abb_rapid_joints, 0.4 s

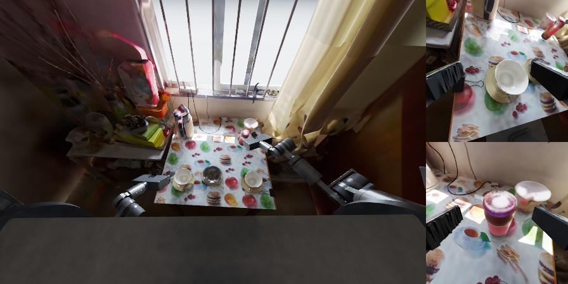R joints 121 -63 -120 -64 11 30 21, 725 -261 148, 82 28 -50, 33 -94 0, 96. L joints 107 94 -70 -106 26 46 -36, 424 276 173, 69 -32 -65, -17 -94 29, 95. Torso joints 225. Base. Camera 62 2 976, 59 -1 -81, -1 -100 0
T_ROB_R: MoveAbsJ [120.8,-63.4,-119.6,-64.5,11.3,29.5,21.5], vmax, fine, tool0;
T_ROB_R: g_MoveTo 95.6;
T_ROB_L: MoveAbsJ [107.4,94.1,-70.0,-105.6,26.0,46.2,-35.8], vmax, fine, tool0;
T_ROB_L: g_MoveTo 95.3;
Set_torso [224.6];
Set_base [0.0,0.0,0.0];

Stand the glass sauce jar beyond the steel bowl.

T_ROB_R: MoveAbsJ [127.2,-66.6,-126.0,-46.7,12.6,18.0,22.9], vmax, fine, tool0;
T_ROB_R: g_MoveTo 96.0;
T_ROB_L: g_MoveTo 96.0;
